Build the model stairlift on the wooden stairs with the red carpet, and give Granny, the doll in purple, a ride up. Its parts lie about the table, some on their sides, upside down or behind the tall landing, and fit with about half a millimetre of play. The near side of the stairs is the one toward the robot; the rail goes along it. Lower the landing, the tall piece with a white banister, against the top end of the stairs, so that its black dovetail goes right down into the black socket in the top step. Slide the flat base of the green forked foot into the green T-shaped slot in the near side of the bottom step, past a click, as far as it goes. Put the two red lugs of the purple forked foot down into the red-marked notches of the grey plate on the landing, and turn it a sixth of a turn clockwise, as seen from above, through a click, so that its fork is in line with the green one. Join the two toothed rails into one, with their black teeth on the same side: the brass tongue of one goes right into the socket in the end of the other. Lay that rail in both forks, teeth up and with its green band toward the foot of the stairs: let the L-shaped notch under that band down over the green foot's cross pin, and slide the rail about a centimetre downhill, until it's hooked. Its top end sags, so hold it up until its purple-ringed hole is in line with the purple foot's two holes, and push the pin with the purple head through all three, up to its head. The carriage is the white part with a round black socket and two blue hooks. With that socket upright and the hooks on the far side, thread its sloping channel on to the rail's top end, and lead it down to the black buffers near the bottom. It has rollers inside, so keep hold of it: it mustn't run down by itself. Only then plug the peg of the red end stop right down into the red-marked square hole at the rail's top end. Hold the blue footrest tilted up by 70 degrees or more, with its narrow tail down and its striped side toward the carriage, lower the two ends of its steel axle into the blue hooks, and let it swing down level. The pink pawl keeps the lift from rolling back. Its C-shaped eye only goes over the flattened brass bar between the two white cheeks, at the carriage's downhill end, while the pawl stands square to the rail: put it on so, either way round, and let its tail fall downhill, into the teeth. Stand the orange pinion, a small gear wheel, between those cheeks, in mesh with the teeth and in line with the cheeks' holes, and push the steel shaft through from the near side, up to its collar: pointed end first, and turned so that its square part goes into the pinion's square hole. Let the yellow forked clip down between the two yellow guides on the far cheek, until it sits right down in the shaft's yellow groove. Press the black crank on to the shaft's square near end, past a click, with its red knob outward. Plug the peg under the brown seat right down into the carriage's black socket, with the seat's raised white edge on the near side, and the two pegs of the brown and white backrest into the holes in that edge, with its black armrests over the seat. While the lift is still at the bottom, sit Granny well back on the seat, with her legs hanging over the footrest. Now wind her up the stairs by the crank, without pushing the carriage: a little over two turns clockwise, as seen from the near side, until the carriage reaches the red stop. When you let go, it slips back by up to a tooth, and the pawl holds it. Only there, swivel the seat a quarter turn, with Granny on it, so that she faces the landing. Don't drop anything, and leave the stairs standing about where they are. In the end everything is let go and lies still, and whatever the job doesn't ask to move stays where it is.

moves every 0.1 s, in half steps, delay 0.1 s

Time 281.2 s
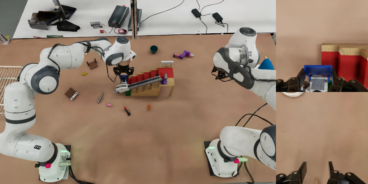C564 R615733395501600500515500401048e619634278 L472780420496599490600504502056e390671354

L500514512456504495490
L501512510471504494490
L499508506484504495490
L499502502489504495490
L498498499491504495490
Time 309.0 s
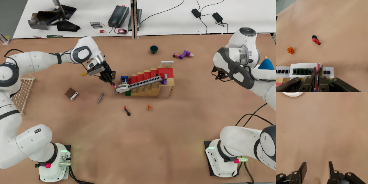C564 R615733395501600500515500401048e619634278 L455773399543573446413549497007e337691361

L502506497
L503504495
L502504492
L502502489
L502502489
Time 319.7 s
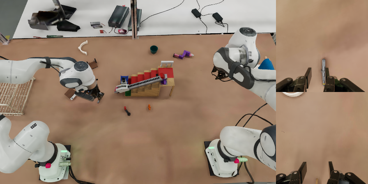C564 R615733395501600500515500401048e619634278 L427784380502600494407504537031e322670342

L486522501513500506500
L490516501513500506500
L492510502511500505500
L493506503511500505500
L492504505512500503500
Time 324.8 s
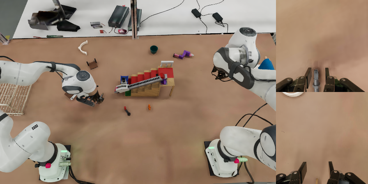C564 R615733395501600500515500401048e619634278 L424799380499600500407500537031e325672346

L512510503
L512508503
L512508503
L512508503
L509506501
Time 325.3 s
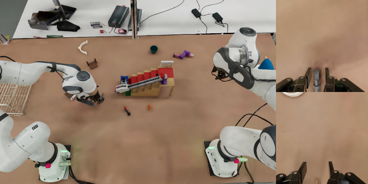C564 R615733395501600500515500401048e619634278 L425800380500600500407500537031e326673347

L505504503
hold
L496498502
L495498501
L495498501
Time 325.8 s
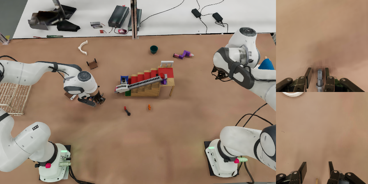C564 R615733395501600500515500401048e619634278 L426800380501600500407501537031e327673348

L495498501
L495498501
L495498501
L495498501
L495498501
L495498501
L495498501
L495498501
L495498501
L496498500
L496498500
hold
L498500496
L499500495
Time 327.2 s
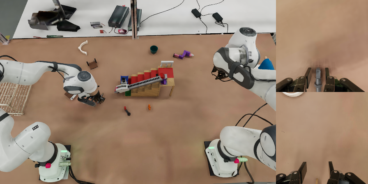C564 R615733395501600500515500401048e619634278 L425800381500600501407500536031e327672347

L500500493
L501500494
L500500496
hold
hold
hold
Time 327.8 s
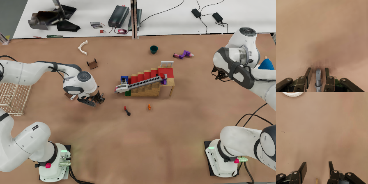C564 R615733395501600500515500401048e619634278 L425800380500600500407500537031e327672347

hold
L500500500498500499469
L500500500498500499469
L501500498498500499469
L503500499498500499484
L503500499498502499491
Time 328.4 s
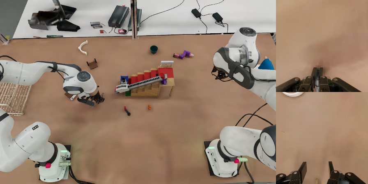C564 R615733395501600500515500401048e619634278 L425800380500600500407500536009e327672347

L503500499498502499491
L503500499498502499491
hold
hold
hold
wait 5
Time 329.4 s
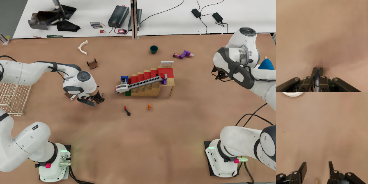C564 R615733395501600500515500401048e619634278 L425800380501600500407501537009e327672347

hold
L502494501
L502488501
L502480501
L499474502
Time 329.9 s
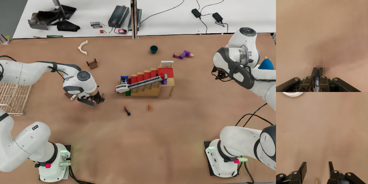C564 R615733395501600500515500401048e619634278 L425800380501600499407501537009e327672347

L496468502
L493464500
L489462498
L487460494501500505491
L492452490502498508491
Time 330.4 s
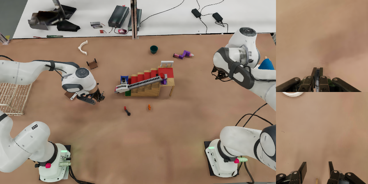C564 R615733395501600500515500401048e619634278 L427793381504600499407504537009e325671345

L498446487502498508491
L522438476502494508491
L542436469504490509491
L555444463504486509491
L562456463505482510491
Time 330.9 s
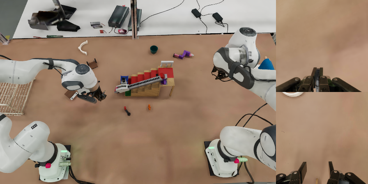C564 R615733395501600500515500401048e619634278 L433783377506600496407507535009e325668343

L566466465506482513491e581450509
L571476468506480513491e590452513
L575482473508478514491
L578484479509476512491
L581488482509476512491
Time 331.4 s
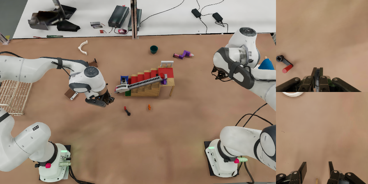C564 R615733395501600500515500401048e619634278 L450777366505600495404506526009e337665347

L581494482508476510491
L582498484508474510491
L583500483508474510491
L585500484508474507491
L588500483508474507491
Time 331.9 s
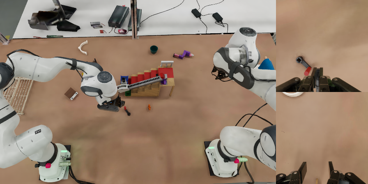C564 R615733395501600500515500401048e619634278 L464776359504600495401504516009e350663351

L588502483508474507491
L588504483508474507491
L588506483508474507491
L588512483509474505491
L589520481509476505491
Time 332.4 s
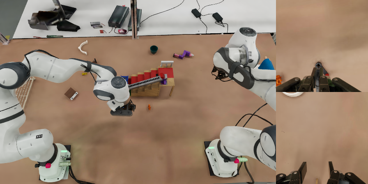C564 R615733395501600500515500401048e619634278 L482777351503600495400503503009e368664353

L587526480509476505491
L582538480507478504491
L582548480505478503491
L568548485503480502491
L559554487502482501491
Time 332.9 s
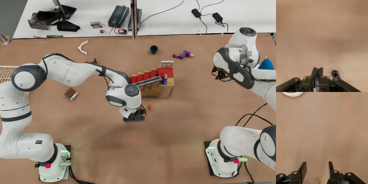C564 R615733395501600500515500401048e619634278 L495781346502600498400502494009e382666353

L553556490502484501491
L547558491500486500491
L538548495500488500491
L532548498502490501491e537536508
L524546503503492499491e533532508
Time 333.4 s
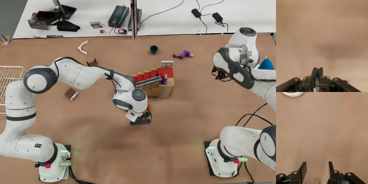C564 R615733395501600500515500401048e619634278 L501787343501600497401501488009e391670353

L521544504504494500491
L517542503504494500491
L515538502504494500491
L515538502504494500491
L515538502504494500491
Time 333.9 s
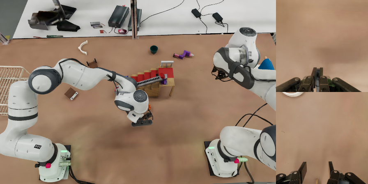C564 R615733395501600500515500401048e619634278 L503792343501600496401501487009e394672353

L514538504504494500491
L512534503504494500491
L512530503504494500491
L512524503504494500491
L512522503505494499491
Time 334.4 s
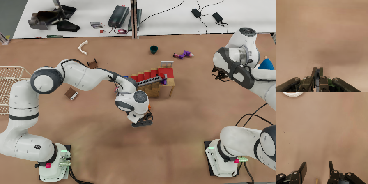C564 R615733395501600500515500401048e619634278 L503794343501600496401500487009e395674354

L512522503505494499491
L511522502504494500491
L510520499
L507514500
L504508500
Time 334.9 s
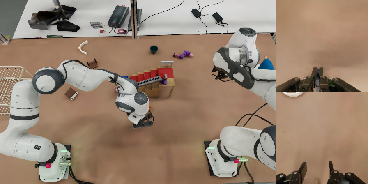C564 R615733395501600500515500401048e619634278 L505797342502600497401501485009e396675354

hold
L497496505
L495494504
L493496503
L495496501
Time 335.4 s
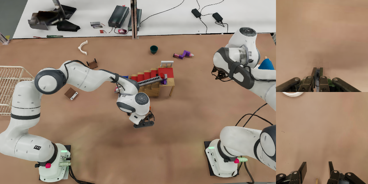C564 R615733395501600500515500401048e619634278 L505797343501600497401501484009e397677354

L496496500
L496494500
L496494500
L497496501
L497496501
L496496502
L496498502
L496498502
L496498502
L496498502
L496498502
L495504501
L495508501
L495512501
L495516501
L496518500
L498520499
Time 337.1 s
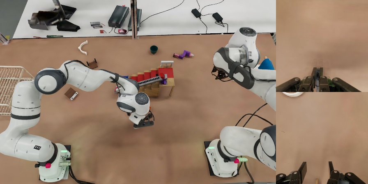C564 R615733395501600500515500401048e619634278 L504798344501600498401500484009e397677355

L500520496
L503520495
L504518493
L505516491
L508514491
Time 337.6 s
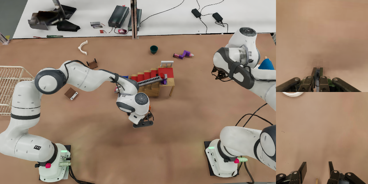C564 R615733395501600500515500401048e619634278 L504799344500600498401500484009e397677355

L508514491
L508514491
L508512491
L508510491
L507508492
L505504496
L504504498
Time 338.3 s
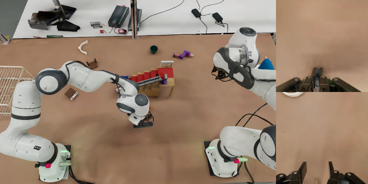C564 R615733395501600500515500401048e619634278 L504800343501600499401500485009e397677354

L503504499
L503504499
L503504499
L503504499
L503504499
L503504499
L501502498500500500518
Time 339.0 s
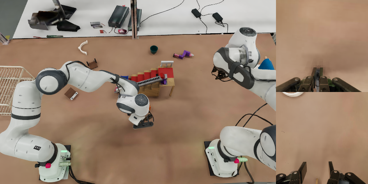C564 R615733395501600500515500401048e619634278 L504800343501600499401501484009e397677354

L500500500500500500518
L500500500500500500518
L500498500500500500510
L501486503
L500476507
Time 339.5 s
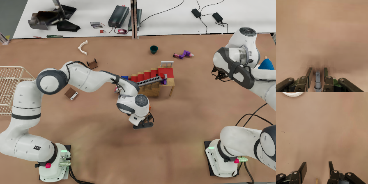C564 R615733395501600500515500401048e619634278 L504801342501600498401501484027e397678355

L500464507
L498454508
L493440508
L486432508
L480442509
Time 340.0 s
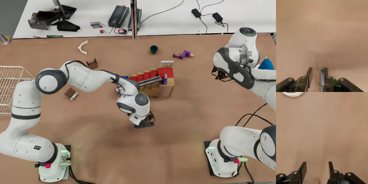C564 R615733395501600500515500401048e619634278 L507797342504600497401503484027e397678355

L476456509503500507500
L473468507503502507500
L471476506502502508500
L471476506502502508500
L471476506502502508500
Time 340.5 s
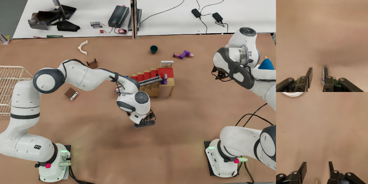C564 R615733395501600500515500401048e619634278 L507794343504600497402503483027e395676355

L475476506503504507500
L480480506504504505500
L485486505
L492494502
hold
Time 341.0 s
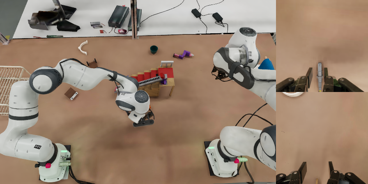C564 R615733395501600500515500401048e619634278 L504790343501600499401500484027e394673353

L503504499
L505506499
L506506501
L505506499
L505506499
L507506500
L508504498
L508504498
L508504498
L508504498
L508504498
L508502498
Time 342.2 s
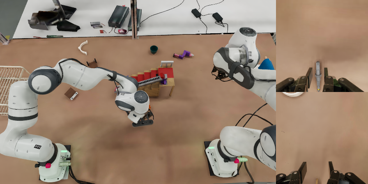C564 R615733395501600500515500401048e619634278 L503790344500600499401500485027e394672353

L507502497
L505500499
L504500498
L504498498
hold
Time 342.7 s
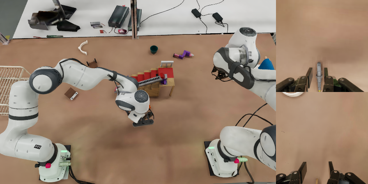C564 R615733395501600500515500401048e619634278 L504791343501600498401501484027e394673353

hold
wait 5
L500482507504500500500
L504464512
L518450532517502503500
L525440551527502505500
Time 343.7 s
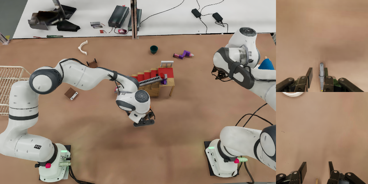C564 R615733395501600500515500401048e619634278 L507788343502600498401502485027e396672352

L533438569539504509500
L538438579548506510500
L530448570543504510500
L527456568540502508500
L521466566534500506500
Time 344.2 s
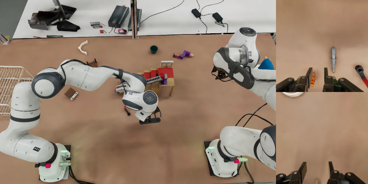C564 R615733395501600500515500401048e619634278 L514780351499599514401501488027e401670348

L517472569532498505500
L513476564527498505500
L506490553521498504500
L498498541517498503500
L495506535514498504500
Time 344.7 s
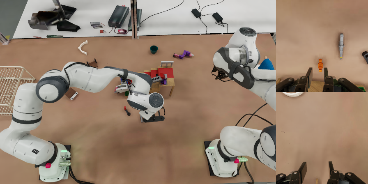C564 R615733395501600500515500401048e619634278 L519778359498597526401501490027e406670345

L493510531512498503500
L495512527511498502500
L497514524509498501500
L501514522509498501500
L502510520507498500500
